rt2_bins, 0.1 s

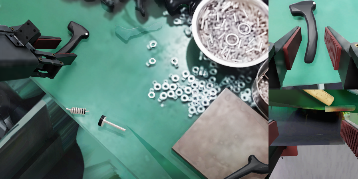R 443 -436 139, 1 -1 -100, 0 -100 1, 86. L 546 183 23, 59 -7 -81, -11 -99 1, 35. Camera 342 -182 849, 27 24 -93, 66 -75 -1

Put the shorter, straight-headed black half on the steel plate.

0 128 128 128 128 128 128 0 129 128 129 128 128 128 255
